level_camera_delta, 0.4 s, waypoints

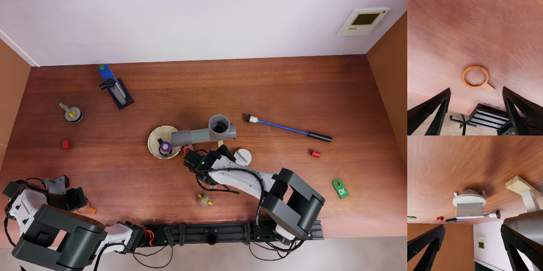R 110 821 217, 50 72 47, -65 -3 76, 79. L -464 849 55, 0 100 1, 88 -1 47, 79. Camera 903, -1 94 35, 100 1 0

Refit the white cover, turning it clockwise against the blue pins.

R508506496498498495501 L501501499499500499499
